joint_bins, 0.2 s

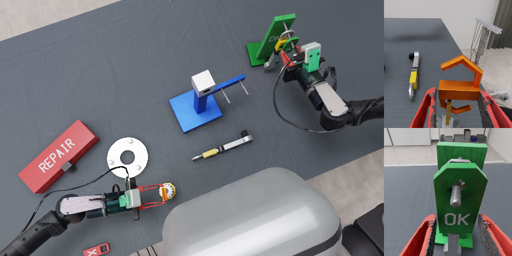R joints 8 104 -39 -109 -73 99, 454 -377 209, 95 -9 -29, -9 -100 2, 35. L joints -3 118 -56 120 -36 -76, 225 117 154, -23 -95 -18, -97 23 3, 36. Camera 204 34 919, 21 -9 -97, -39 -92 0

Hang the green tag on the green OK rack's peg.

127 129 126 127 128 129 0 128 128 128 128 128 128 0
